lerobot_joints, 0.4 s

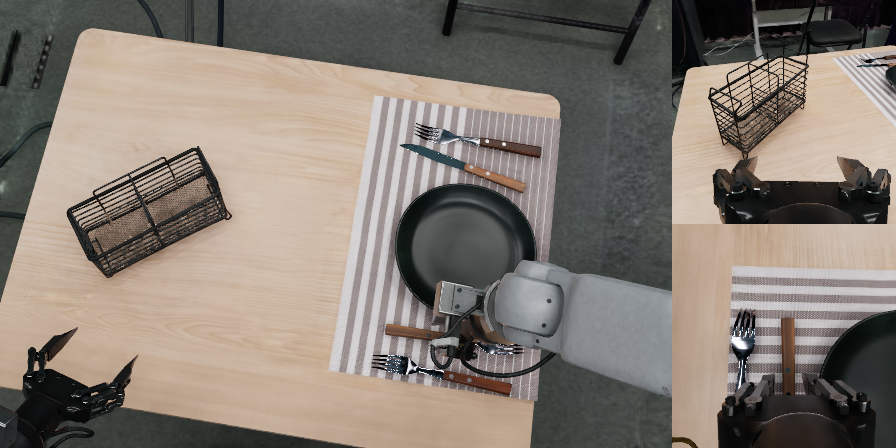R joints 41 56 -115 101 60 -18 -18, 406 -103 20, 3 30 -95, 100 3 4, 30. L joints 120 -71 -70 -136 -27 31 30, 293 327 154, 77 -22 -60, -25 -97 3, 88. Camera 119 -5 1285, 32 5 -95, 16 -99 0
{"right_j1.pos": 41.5, "right_j2.pos": 56.0, "right_j3.pos": -115.4, "right_j4.pos": 101.1, "right_j5.pos": 60.4, "right_j6.pos": -17.6, "right_j7.pos": -18.1, "right_grip.pos": 34, "left_j1.pos": 119.7, "left_j2.pos": -70.6, "left_j3.pos": -69.8, "left_j4.pos": -135.6, "left_j5.pos": -27.4, "left_j6.pos": 30.7, "left_j7.pos": 30.3, "left_grip.pos": 100}

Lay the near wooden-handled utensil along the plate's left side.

{"right_j1.pos": 40.7, "right_j2.pos": 56.2, "right_j3.pos": -115.5, "right_j4.pos": 100.6, "right_j5.pos": 60.2, "right_j6.pos": -17.4, "right_j7.pos": -17.7, "right_grip.pos": 34, "left_j1.pos": 119.7, "left_j2.pos": -70.6, "left_j3.pos": -69.8, "left_j4.pos": -135.6, "left_j5.pos": -27.4, "left_j6.pos": 30.7, "left_j7.pos": 30.3, "left_grip.pos": 100}
